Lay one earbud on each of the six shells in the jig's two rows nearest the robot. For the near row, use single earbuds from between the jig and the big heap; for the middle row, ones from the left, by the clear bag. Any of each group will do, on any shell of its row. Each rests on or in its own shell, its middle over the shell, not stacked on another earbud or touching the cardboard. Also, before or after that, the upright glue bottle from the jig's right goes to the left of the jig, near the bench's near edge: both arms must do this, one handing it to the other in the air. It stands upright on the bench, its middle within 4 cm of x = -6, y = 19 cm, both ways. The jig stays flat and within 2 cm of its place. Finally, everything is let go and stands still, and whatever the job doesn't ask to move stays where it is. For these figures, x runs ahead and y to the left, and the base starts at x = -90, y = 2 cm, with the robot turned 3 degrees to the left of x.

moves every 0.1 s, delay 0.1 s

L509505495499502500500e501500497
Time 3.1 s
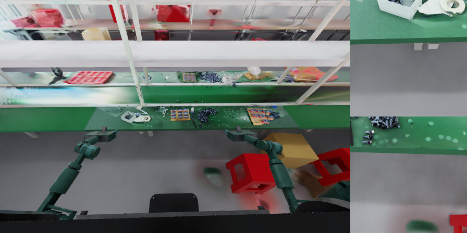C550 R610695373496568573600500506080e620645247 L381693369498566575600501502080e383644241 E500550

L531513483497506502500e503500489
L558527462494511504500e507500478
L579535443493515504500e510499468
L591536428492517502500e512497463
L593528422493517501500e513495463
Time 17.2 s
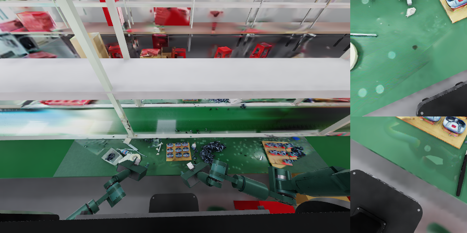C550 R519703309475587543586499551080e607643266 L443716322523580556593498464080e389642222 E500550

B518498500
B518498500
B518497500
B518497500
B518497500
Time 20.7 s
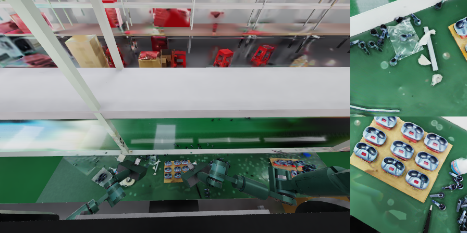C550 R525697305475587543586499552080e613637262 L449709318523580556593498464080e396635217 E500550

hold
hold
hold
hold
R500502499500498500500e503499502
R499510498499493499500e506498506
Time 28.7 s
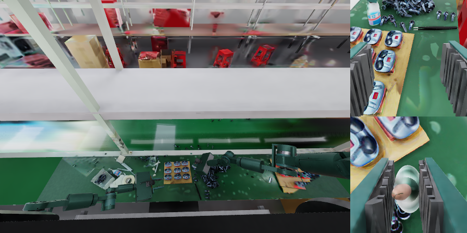C550 R535747331458587526552499585014e613633287 L476725294588543519522498402041e368640256 E500550

R500500500500500500495
R500500500500500500495
R500500500500500500495
R500500500500500500506
R500496500
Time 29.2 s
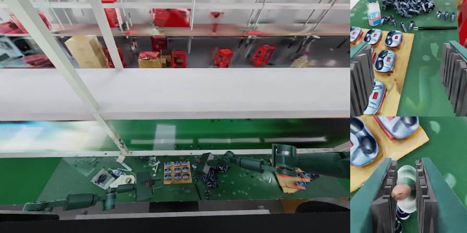C550 R535747331458587526552499585012e614633287 L476725294588543519522498402041e368640256 E500550

R500493500
R500493500
R501494500
R500494500
R500495500
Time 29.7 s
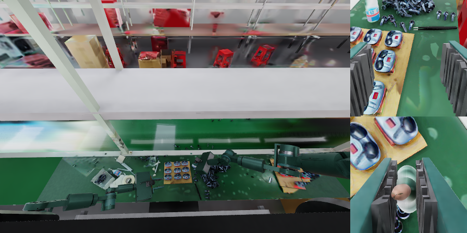C550 R535743331458587526552499585012e616632287 L476725294588543519522498402041e368640256 E500550

R500495500
R501495500
R501496500
R500496500
R499495500
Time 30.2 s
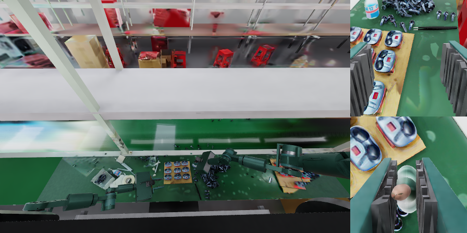C550 R535741331458587526552499585012e618632287 L476725294588543519522498402041e368640256 E500550

R500495500
R500496500
R500496500
R500495500
R500495500
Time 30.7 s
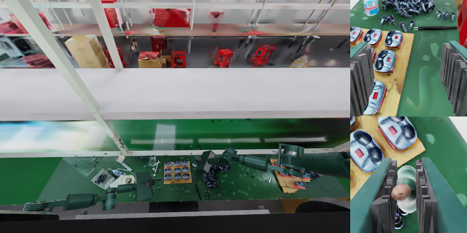C550 R535738331458587526552499585012e619632287 L476725294588543519522498402041e368640256 E500550

R500498500
hold
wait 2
R491498495500498501500e496500501
R466493483499490501500e483499507
R439486468497481501500e467497515
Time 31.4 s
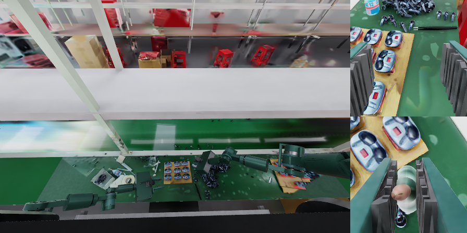C550 R532738328457587524549500587012e617631288 L476725294588543519522498402041e368640256 E500550

R421477457497474502500e455494521
R419471450499469501500e449489523
R425468448501467501500e448485522
R439469455502469501500e452482520
R457475465502476500500e462483515
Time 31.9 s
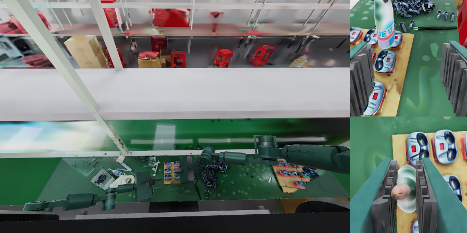C550 R494725304450586497497501600012e596627297 L476725294588543519522498402041e368640256 E500550

R475483479502485500500e476489509
R491493493501494501500e492495503
R498499499
hold
hold
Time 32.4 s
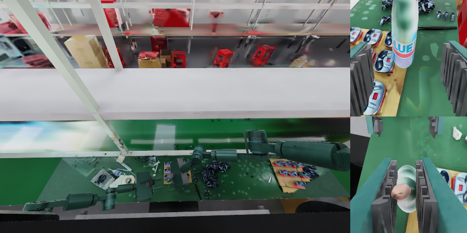C550 R486719296451587489478499597012e586623301 L476725294588543519522498402041e368640256 E500550

hold
L505502501
L509505503
L510505503
L509503503
L508502503
L507502503
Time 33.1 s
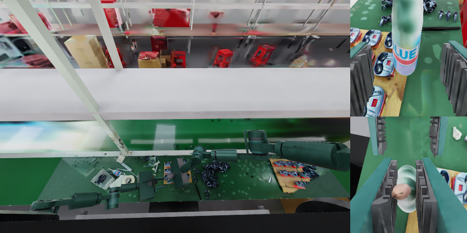C550 R486719296451587489478499597011e586623301 L480727295588543519522499402041e373641257 E500550

L506502502
L506502501
L506502501
L505502501
L505501501
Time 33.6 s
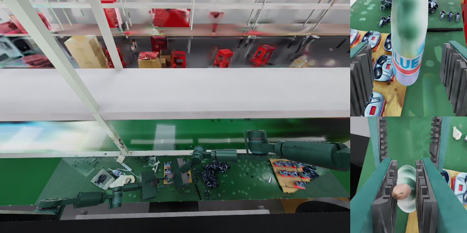C550 R486719296451587489478499597011e586623301 L483729296588543519522499402041e378642258 E500550

L505501501
L504501501
L504501501
L505501501
L505501501
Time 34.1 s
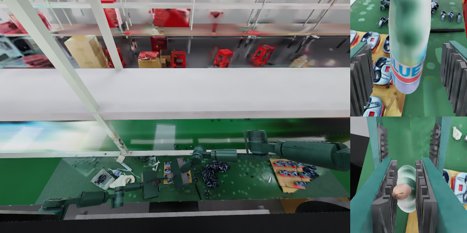C550 R486719296451587489478499597011e586623301 L485730296588543519522499402041e381642258 E500550

L504501501
L504501501
L504501501
L504501501
L503501501
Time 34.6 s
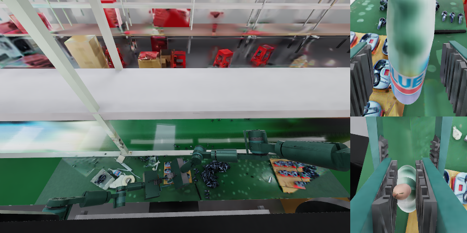C550 R486719296451587489478499597011e586623301 L487731297588543519522499402041e384642259 E500550

L502500500500500500495
L501500500500500500495
L500500500500500500492
L500499500500500500492
L500500500500500500492
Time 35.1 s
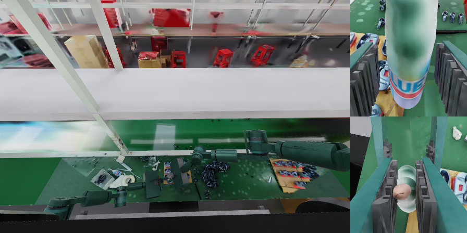C550 R486719296451587489478499597011e586623301 L488731297588543519522499402032e386642259 E500550

L500500500500500500492
L500499501500500500492
L500500500500500500492
L500500500500500500492
L501499500500500500492
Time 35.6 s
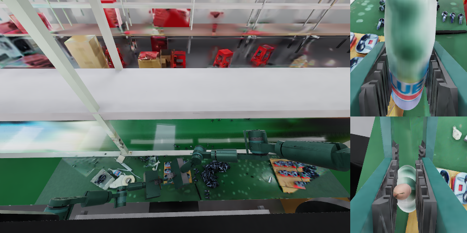C550 R485719296451586489478499597011e586623301 L488731297588543519522499402019e386642259 E500550

L500500500500500500492
L500500500500500500492
L500500500500500500495
L500500500500500500506
hold
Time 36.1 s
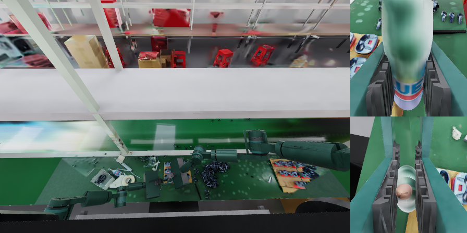C550 R485719296451586490478499598011e586623301 L488731297588543519521499402016e386642259 E500550

hold
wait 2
R500499500500500500514
R500500500500500500514
R500500500500500500507
hold
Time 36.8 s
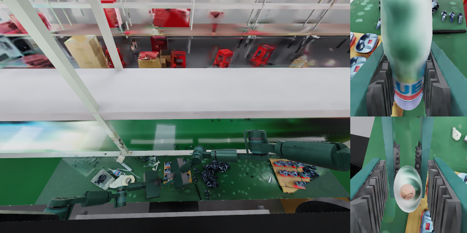C550 R485719296451586490478499598025e586623301 L488731297588543519522499402016e386642259 E500550

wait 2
R505496501
R509491502
R510490503
R510491503
R509492502
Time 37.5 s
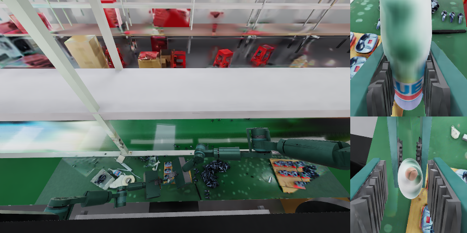C550 R488716296450586489478500598025e590622303 L488731297588543519522499402016e386642259 E500550

R505496501
hold
hold
hold
L490502498e494500500
L464507495e477498502
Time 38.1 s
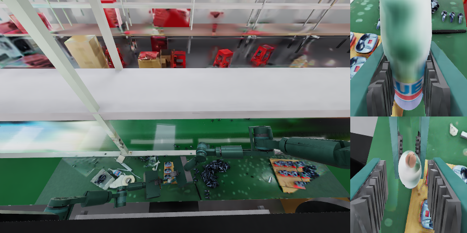C550 R490714297451586489478500598025e592621305 L487731297588543519522499402016e384642259 E500550

L436511492500501499500e461495505
L418513490e454492506
L420510490500499501500e455490504
L446506494e470492502
L477503498e489497501
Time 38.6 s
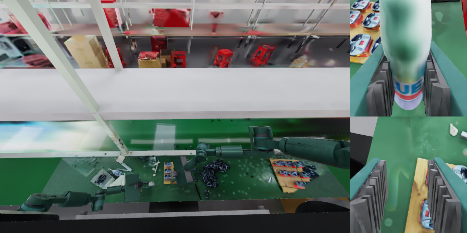C550 R490714297451586489478500598025e592621305 L454736293588543520522499403016e367639261 E500550

L496500500
hold
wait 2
L500506500
L500512500
L501513499
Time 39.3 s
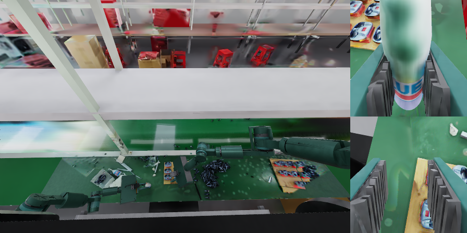C550 R490714297451586489478500598025e592621305 L450738292588543520522499403016e367640260 E500550

L500513500
L504511498
L501515500
L500515500
L500513500
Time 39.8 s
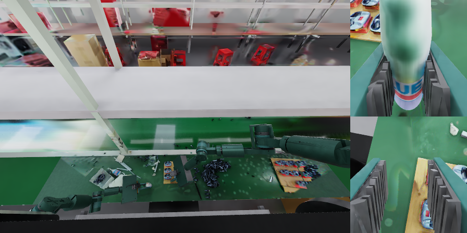C549 R495706299451586488477500597025e598616310 L455736294588543521523499403016e382637258 E500550

R500497500 L500512500
R500495500 L500511499
R500495500 L500510500
R500495500 L500509500
R500496500 L500508500
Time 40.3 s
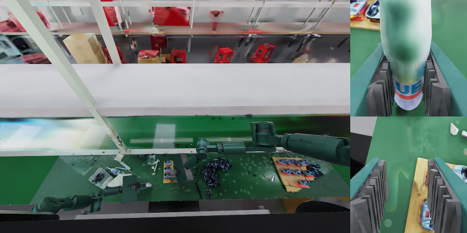C549 R495702298451586488477500597025e599614311 L456737294588543521523499403016e383638257 E500550

R500496500 L500507500e509508495
R500495500 L501506499
R500497500 L500506499
R500497500 L500505500
L500506500
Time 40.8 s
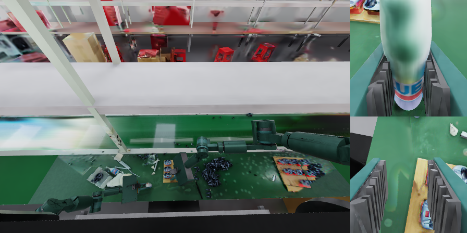C550 R491702300451586488476500597025e595616316 L452741295588543522524499403016e381642257 E500550

R500497500 L500505500
L500505500
R500498500 L500505500
L500505500
R500498500 L499505501
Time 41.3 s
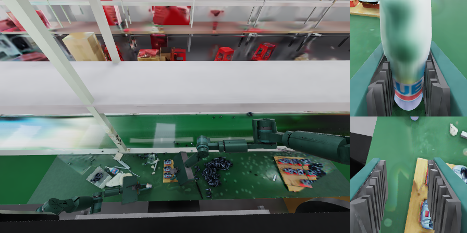C550 R493698296451586489477500597025e598614310 L454739290588543520523499403016e384640254 E500550

L499505500
L500505500
R500498499 L500505500
L500504500
R500498500
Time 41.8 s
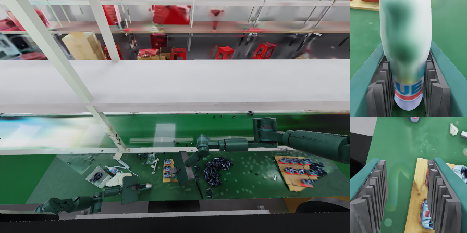C550 R496695297451586488476500597025e601612314 L458739291588543522525499403016e387639254 E500550

hold
hold
hold
hold
L499501501500500500524
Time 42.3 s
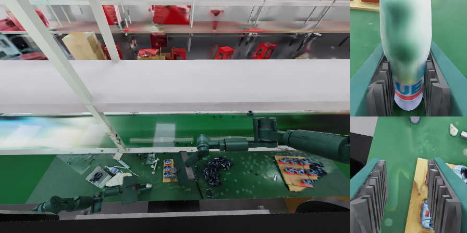C550 R496695297451586488476500597025e601612314 L458739291588543522525499403016e387639255 E500550

L499501500500500500524
L500500500500500499516
hold
hold
hold
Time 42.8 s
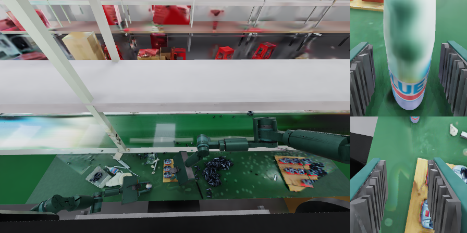C550 R496695297451586488476500597025e601612314 L458739291588543522525499403039e387639256 E500550

hold
L494499499
L489497498
L487496497
L487496496
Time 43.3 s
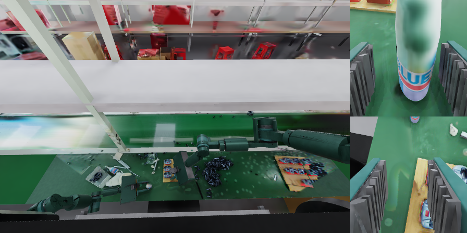C550 R497695297451586488476500597025e601612314 L455738291588542522524499403039e385639256 E500550

L487494497
L487495497
L488494496
L488496497e465491512
L491495501499500503495e465489514
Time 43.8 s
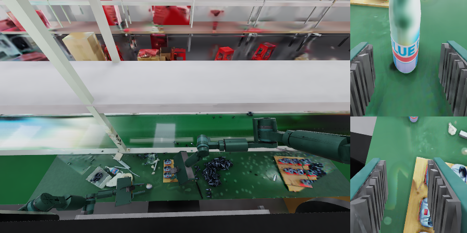C550 R494697296451586489477499597025e598613311 L445738288589542520523499403039e373638258 E500550

L494493509499500505495e461485519
L494492512498499505492
L494495510498499505492
L495494508498500505492
L495494506498500505495
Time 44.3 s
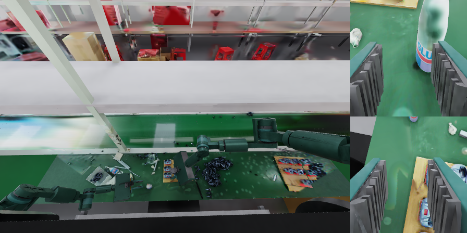C550 R494697296451586489477499597025e598613311 L443734293585549520523499403028e357631265 E500550

L494494506498500505500
L494495505497500504500
L496499501497500502500
L498502496
L499503494
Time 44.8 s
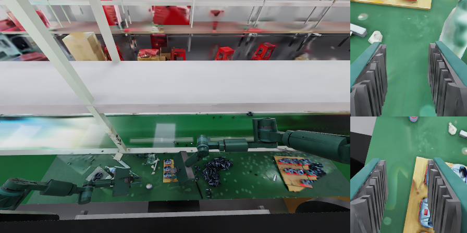C550 R494697296451586489477499597025e598613311 L441730298582554519523500403025e351627270 E500550

L498503494
L498502494
L498503494
L499502497
L500501498
hold
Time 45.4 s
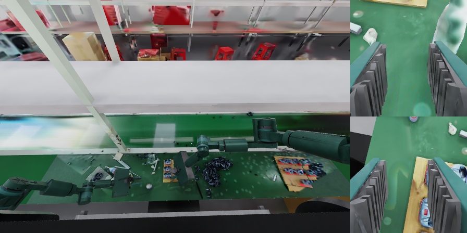C550 R494697296451586489477499597025e599614310 L441731297582554518523499403025e351626270 E500550

hold
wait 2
R504507506499503500500e505504497
R516526522496511502500e520514487
R539551540495520504500e538523476
R568570553497526502500e549525467
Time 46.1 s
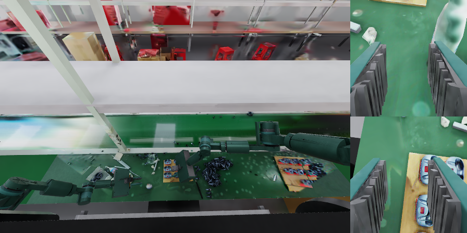C550 R498705303447584492488502599025e604617307 L441731297582554518523498403025e351626270 E500550

R594577554501528498500e550522464
R601568543503525495500e545515467
R573542525502515495500e527507479
R530515508501505498500e511502492
R504502501
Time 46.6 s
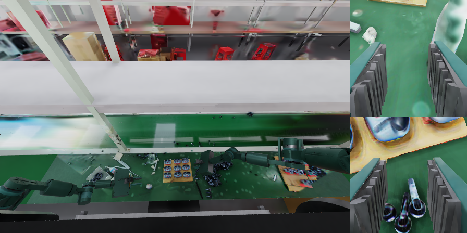C550 R538736324452587513526499597025e625626292 L441731297582554518522498403025e351626270 E500550

hold
hold
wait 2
R496504501500503500500
R493509503499506500500
R492510504500507500500
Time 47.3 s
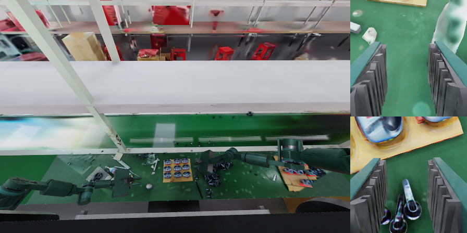C550 R537737325452586515529499596025e623627292 L441731297582554518523498403025e351626270 E500550

R492510503500507500500
R495510501
R498511500
R499507500
R499503500
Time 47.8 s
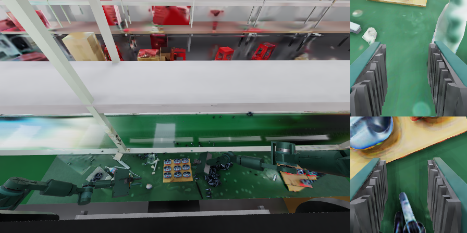C550 R535743326454587519536499593025e617629289 L441731297582554518523498403025e351626270 E500550

R499503500
R500502499500500500495
R500500500500500500495
R500500500500500500492
R500500500500500500492
